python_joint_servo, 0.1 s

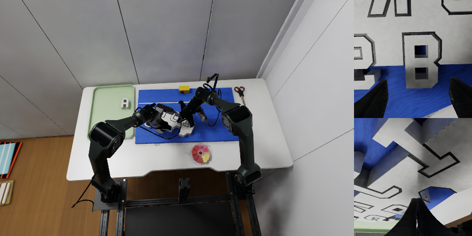R joints 22 127 -86 38 60 74, 340 -33 73, -17 51 -84, -95 -31 0, 0. L joints -36 108 -65 6 37 -15, 314 83 78, 21 -9 -97, -45 -89 -1, 61. Camera -169 14 1057, 47 -3 -88, -6 -100 0
right.servo_j([0.385, 2.213, -1.501, 0.663, 1.040, 1.283])
right.gripper.move(0.000)
left.servo_j([-0.637, 1.894, -1.127, 0.103, 0.654, -0.259])
left.gripper.move(0.061)

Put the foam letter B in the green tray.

left.servo_j([-0.648, 1.896, -1.134, 0.097, 0.671, -0.252])
left.gripper.move(0.062)
